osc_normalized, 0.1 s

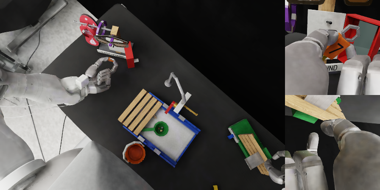R 535 -359 196, 10 26 -96, -94 34 0, 14, tips -39 -87 192, -35 -106 191, -19 -80 96, 0 -82 92, 20 -87 81. L 418 362 126, 92 17 35, 35 -76 -55, 20, tips -41 86 194, -40 114 195, -17 78 100, 1 80 93, 21 83 84. Camera 261 25 998, 15 14 -98, 68 -73 0

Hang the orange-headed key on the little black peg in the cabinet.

[0.000, 0.000, 0.000, 0.000, 0.000, 0.000, 0.64, 0.000, 0.000, 0.000, 0.000, 0.000, 0.000, 0.000, 0.000, 0.000, 0.000, 0.000, 0.000, 0.000, 0.000, 0.000, 0.007, 0.009, -0.005, -0.020, 0.020, 0.022, 1.00, 0.000, 0.000, 0.000, 0.000, 0.000, 0.000, 0.000, 0.000, 0.000, 0.000, 0.000, 0.000, 0.000, 0.000, 0.000]
